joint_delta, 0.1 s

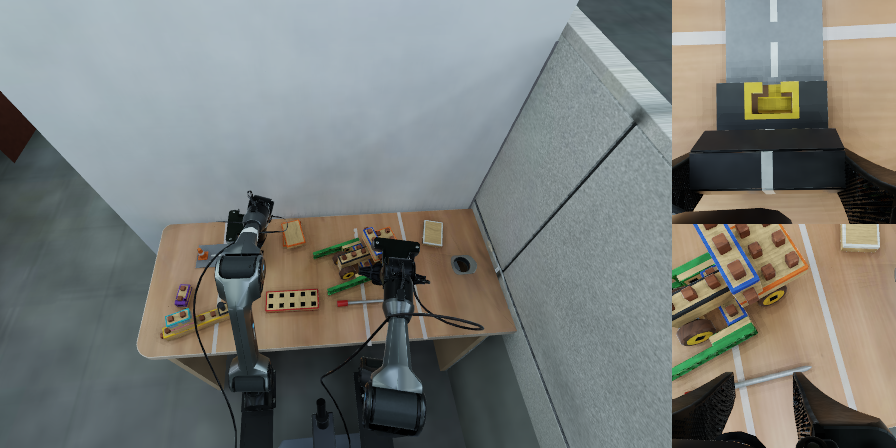R joints -11 61 -48 -2 59 3, 230 -200 168, 39 -8 -92, -20 -98 0, 42. L joints -5 121 -90 17 67 -101, 409 203 39, -2 28 -96, 100 3 -1, 83. Camera -173 -37 1026, 56 -3 -83, -4 -100 0

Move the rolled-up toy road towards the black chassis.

R500500500500500500501 L499505504502490498460
